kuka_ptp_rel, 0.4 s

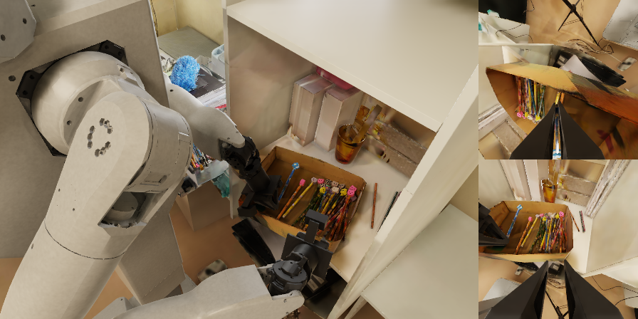R joints 46 2 -34 134 2 -22 44, 287 -379 342, 85 18 -50, 25 -96 9, 26. L joints 46 19 -91 -109 -48 20 61, 331 -217 275, 20 -46 -86, -26 83 -50, 6. Camera -124 -527 1053, 48 48 -73, 70 -71 0

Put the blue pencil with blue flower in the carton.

R: GRIP(27.4)
L: PTP_REL {A1 -1.17, A2 -0.09, A3 -0.06, A4 2.42, A5 -0.85, A6 -1.33, A7 -1.57}
L: GRIP(0.0)
